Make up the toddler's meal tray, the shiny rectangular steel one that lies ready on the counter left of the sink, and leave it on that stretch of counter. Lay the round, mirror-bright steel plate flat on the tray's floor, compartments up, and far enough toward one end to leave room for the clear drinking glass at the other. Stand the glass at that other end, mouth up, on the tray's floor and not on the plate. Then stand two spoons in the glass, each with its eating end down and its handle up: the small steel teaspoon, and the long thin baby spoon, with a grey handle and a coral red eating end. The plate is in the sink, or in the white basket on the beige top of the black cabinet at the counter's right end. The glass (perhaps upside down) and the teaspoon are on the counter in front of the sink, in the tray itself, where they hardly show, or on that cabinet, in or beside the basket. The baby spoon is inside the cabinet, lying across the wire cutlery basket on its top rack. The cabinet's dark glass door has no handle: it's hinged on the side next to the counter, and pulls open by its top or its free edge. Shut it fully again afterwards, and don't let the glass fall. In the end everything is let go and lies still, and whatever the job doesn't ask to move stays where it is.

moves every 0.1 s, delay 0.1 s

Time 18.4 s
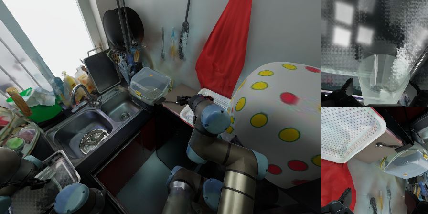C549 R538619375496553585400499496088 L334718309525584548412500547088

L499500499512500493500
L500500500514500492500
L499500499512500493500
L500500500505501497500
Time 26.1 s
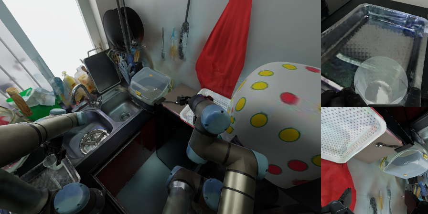C549 R538619375496553585400499496088 L341711324480575437405499530069

L500503500
L500503499
L500503499
L500503499
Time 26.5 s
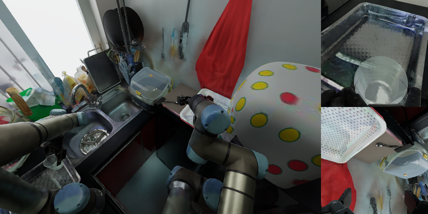C549 R538619375496553585400499496088 L341711324480575437405499530069

L500503500
L500504500
L500503500
hold
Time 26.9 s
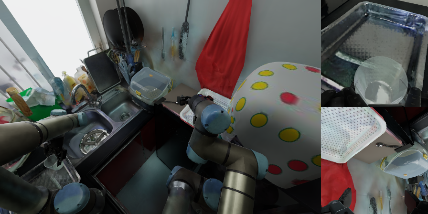C549 R538619375496553585400499496088 L341712324480575437405499530069

hold
hold
hold
L500500499500500500519
L500500499500500500519
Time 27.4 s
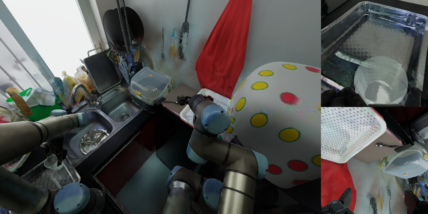C549 R538619375496553585400499496088 L341713324480575437405499530069

L500500500500500500519
L500500500500500499512
hold
hold
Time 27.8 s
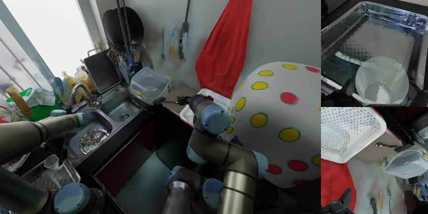C549 R538619375496553585400499496088 L341713323480575437405500530088

hold
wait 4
L504487511
L508475522
L514467532503500500488
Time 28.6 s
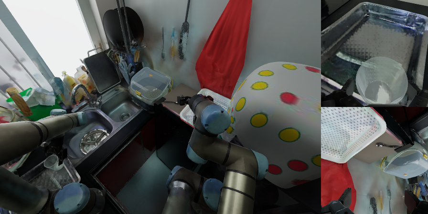C549 R538619375496553585400499496088 L342709327480575437405500530088

L516469531506501498488
L519471532509503496468
L521472532511504495479
L514483521507502497481
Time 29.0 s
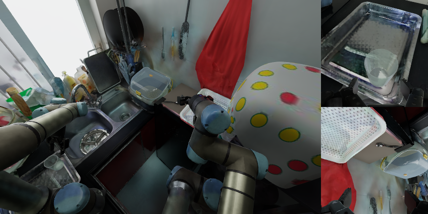C549 R538619375496553585400499496088 L348698339482581445405501533057

L506492508503501499500
hold
hold
hold
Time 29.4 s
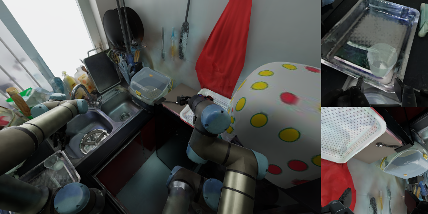C549 R538619375496553585400499496088 L349696341482583447406501533055

hold
L501502502
L501508508502500500500
L502516516504500499500
L504525524506500499500
L506532530507501498500
L507539535508502498500
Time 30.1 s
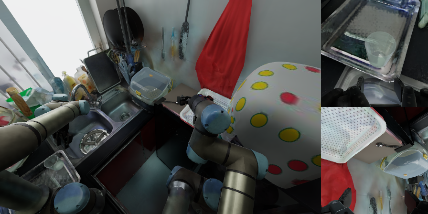C549 R538619375496553585400499496088 L350704349482586453406499534055

L508544539509502498500
L510548542511502498500
L512550544512502497500
L513551543512503497500
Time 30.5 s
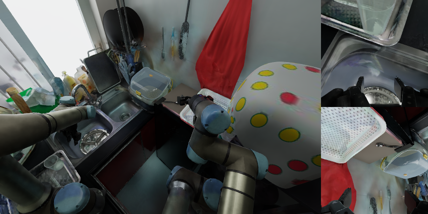C549 R538619375496553585400499496088 L353720364483593466407497536055

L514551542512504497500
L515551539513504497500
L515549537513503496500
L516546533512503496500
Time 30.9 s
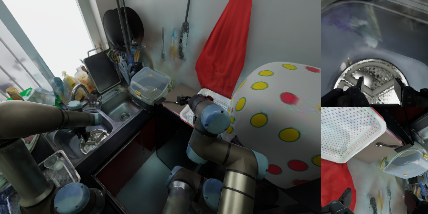C549 R538619375496553585400499496088 L358739380485597483408493540055

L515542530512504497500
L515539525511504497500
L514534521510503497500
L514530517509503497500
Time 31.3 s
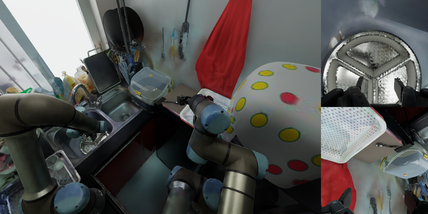C549 R538619375496553585400499496088 L363753390489599498410491542055

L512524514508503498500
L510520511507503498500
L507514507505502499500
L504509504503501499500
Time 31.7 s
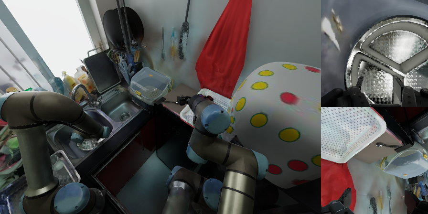C549 R538619375496553585400499496088 L367761395491599508411488545055

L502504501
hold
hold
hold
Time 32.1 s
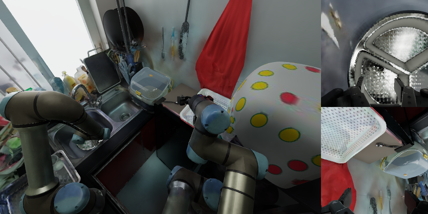C549 R538619375496553585400499496088 L367761395491599508411488545055

hold
L495501504501499501500
L491502508
L487502511502499502500
L487502511
L487502511502499502500
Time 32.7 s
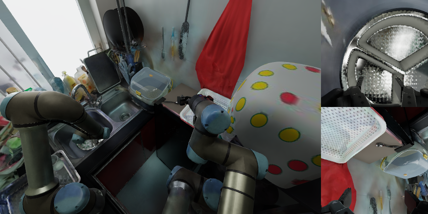C549 R538619375496553585400499496088 L363762398489599510411486544055

L490501508
L491501508
L490501508501499501500
L489502510502499501500
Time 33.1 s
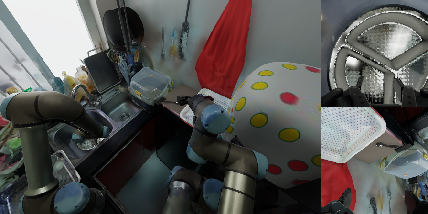C549 R538619375496553585400499496088 L360763401488599511411484543055

L490502508
L491502508501499501500
L492502507501499502500
L492501506
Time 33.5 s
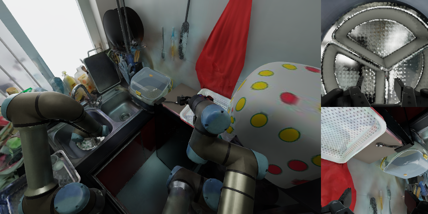C549 R538619375496553585400499496088 L356763404486598513411482541055

L494500505
L496503503500500499500
L498506501499500498500
L498507501498500498500
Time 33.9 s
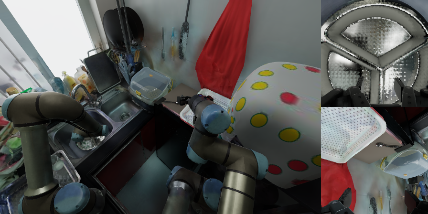C549 R538619375496553585400499496088 L355764405487598513410482541055

L499505501
L499505501498500499500
L499505501
L499504501498500498500
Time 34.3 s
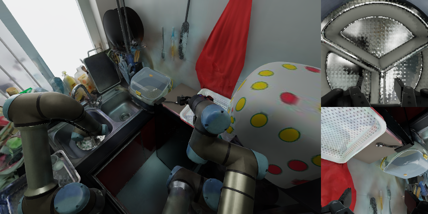C549 R538619375496553585400499496088 L354766405488599511410485541055

L499504500
L499503501
L499504501499500499500
L499503502
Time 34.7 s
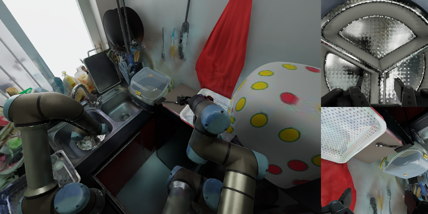C549 R538619375496553585400499496088 L354767405490599510410486541055

L499503500
hold
L499501500498500498500
L500502500496500496500
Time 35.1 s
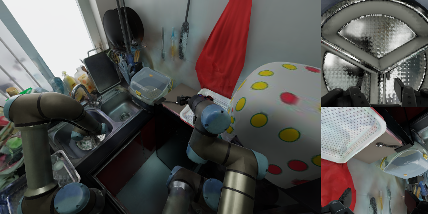C549 R538619375496553585400499496088 L354768405491599509410488541055

L500503500495500495500
L500503500495500495500
L500503500495500495500
L500503500495500495500
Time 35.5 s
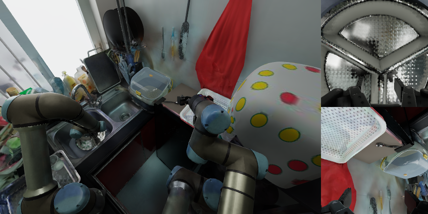C549 R538619375496553585400499496088 L354769405497600502409497542055

L500503500497500497500
L499502500
L500501500500500500460
L500500500500500500460
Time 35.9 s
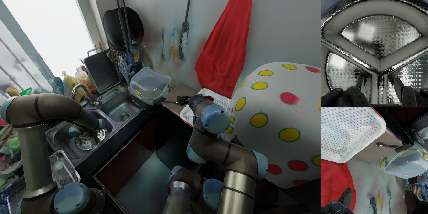C549 R538619375496553585400499496088 L354770405500600500409500542052

L500500500500500500460
L500500500500500500466
L500500500500500500475
L500500500500500500475
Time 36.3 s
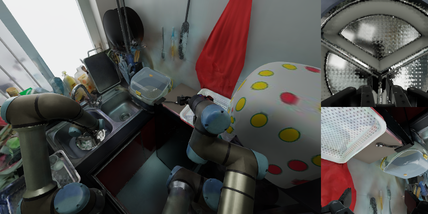C549 R538619375496553585400499496088 L354770405500600500409500542025

L500500500500500500475
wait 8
L501498495501500501490
L503495490502500503490
L505493486503500504490
L505491489504500503490
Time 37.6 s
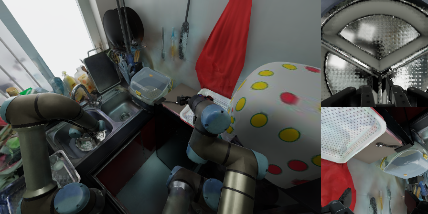C549 R538619375496553585400499496088 L355769402497600501409497542025

L508485484504500503490
L511479479504500504490
L512469479503500503490
L510463483
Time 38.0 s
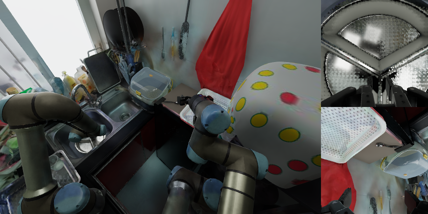C549 R538619375496553585400499496088 L359763395493600506410491542025

L506451491
L504444495
L501439499499500499490
L500439499
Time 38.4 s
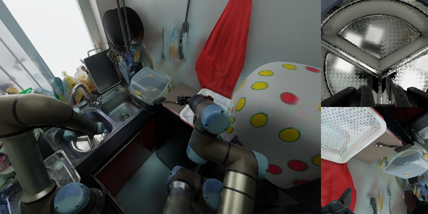C549 R538619375496553585400499496088 L361744392493600505409492542025

L500438500499500498490
L499438500
L502441493499500498490
L503444487
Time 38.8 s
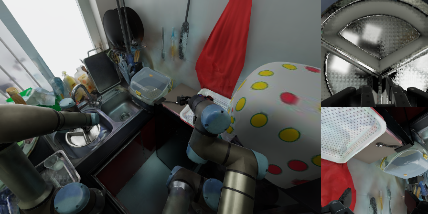C549 R538619375496553585400499496088 L361722391495600504409494542025

L508450474498500499490
L510453466498500499490
L512457458497500499490
L511457458497500499490
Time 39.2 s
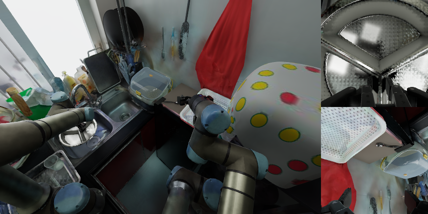C549 R538619375496553585400499496088 L364705379497600501409497542025

L512458458497500499490
L512457459
L508473474
L503488489
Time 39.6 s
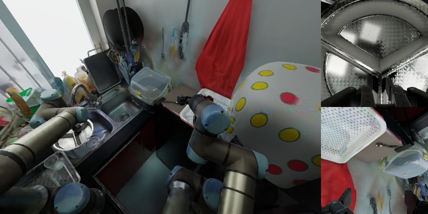C549 R538619375496553585400499496088 L369690365498600498409499542025

hold
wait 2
L495500497
L481500486
L461501470
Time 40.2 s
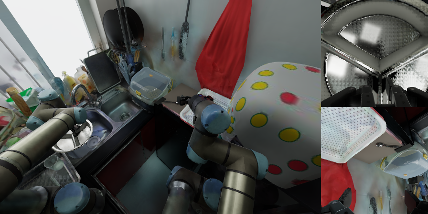C549 R538619375496553585400499496088 L367690364498600498409499542025

L445501452
L437503436
L436503422
L441505412
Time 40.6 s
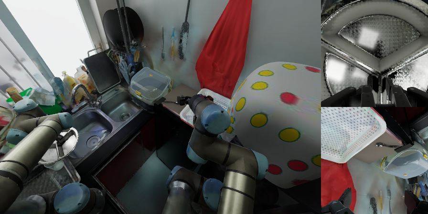C549 R538619375496553585400499496088 L346691342498600498409499542025

L451505406
L463506406
L475506412
L485506424499500499490
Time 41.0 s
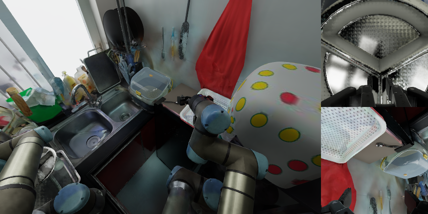C549 R538619375496553585400499496088 L332693307498600498409499542025

L493505441
L497503463
L500501484
L500500496
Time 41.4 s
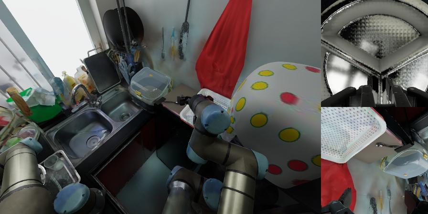C549 R538619375496553585400499496088 L331695291499600497409500542025

hold
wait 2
L500506500
L500512500
L499516500
